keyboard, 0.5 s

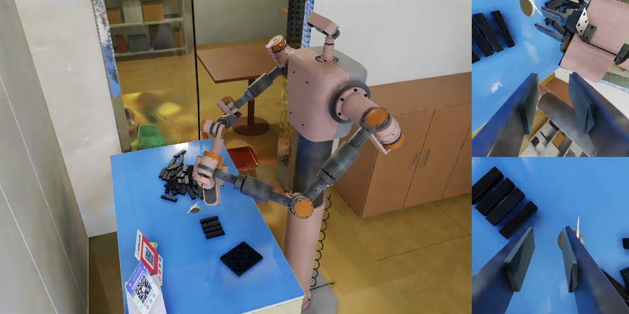R -140 1054 1245, -28 87 -41, -89 -7 45, 25. L -74 923 1143, 10 69 72, -10 -71 70, 29. Camera 1141, 0 56 83, 100 0 0

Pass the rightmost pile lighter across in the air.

R> a100 f6 w194 i13 e5 l6 x1
